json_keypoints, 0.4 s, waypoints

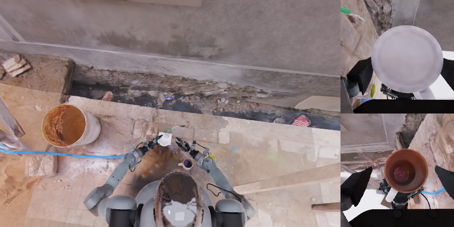R 453 -6 258, 60 80 -5, -8 0 -100, 92. L 469 98 249, 61 -79 -9, 9 -4 99, 84. Camera 75 22 1609, 40 1 -92, 3 -100 0
{"right": {"points": [380.8, -101.5, 263.7, 457.0, -5.5, 313.7, 448.2, -5.5, 202.3]}, "left": {"points": [396.0, 191.9, 260.0, 474.2, 95.5, 301.0, 464.6, 99.6, 198.0]}}

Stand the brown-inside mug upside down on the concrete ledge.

{"right": {"points": [384.8, -173.7, 266.8, 431.2, -50.7, 282.3, 432.7, -89.0, 176.9]}, "left": {"points": [470.7, 252.6, 278.6, 547.6, 155.4, 274.1, 544.6, 176.1, 214.7]}}
